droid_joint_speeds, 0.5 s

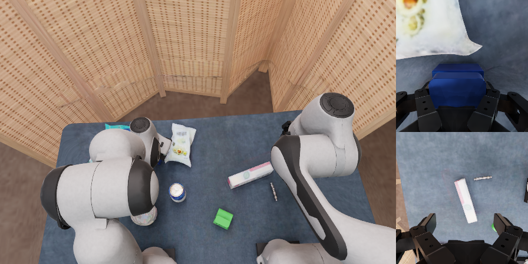R joints 1 -42 1 -152 1 113 46, 337 -239 339, 4 1 -100, -100 0 -4, 85. L joints -2 19 1 -144 -1 164 67, 456 244 26, 0 0 -100, -93 38 0, 61. Camera 78 54 1122, 40 -1 -91, -5 -100 -1

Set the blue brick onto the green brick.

[0.00, 0.00, 0.00, 0.00, 0.00, 0.00, 0.00, 0.00, 0.00, -0.39, 0.00, -0.05, 0.03, -0.35, -0.01, 0.75]
